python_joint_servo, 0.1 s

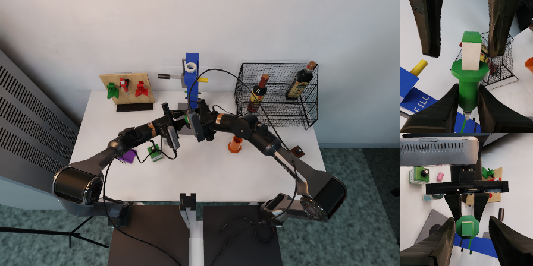R joints 40 79 -70 28 33 -103, 274 20 323, 43 70 -56, 58 26 77, 43. L joints -17 86 -41 60 -55 6, 318 32 278, 48 -87 -8, -58 -25 -77, 19. Camera -110 0 965, 46 -2 -89, 0 -100 2
right.servo_j([0.697, 1.387, -1.219, 0.488, 0.577, -1.799])
right.gripper.move(0.043)
left.servo_j([-0.305, 1.502, -0.710, 1.049, -0.957, 0.112])
left.gripper.move(0.019)

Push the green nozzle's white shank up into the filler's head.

right.servo_j([0.666, 1.318, -1.212, 0.482, 0.657, -1.791])
left.gripper.move(0.007)
